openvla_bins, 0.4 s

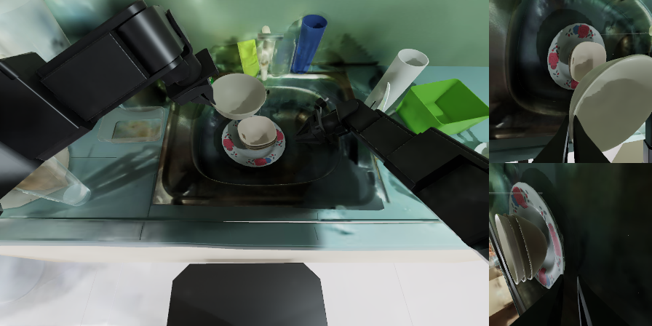R 167 -79 684, -76 31 57, 65 40 64, 15. L -74 -137 479, 33 32 89, 87 -46 -16, 4. Base. Camera 511, 1 -49 -87

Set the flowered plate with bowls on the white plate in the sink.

137 111 90 127 139 123 39 148 137 152 129 128 128 0 128 128 128
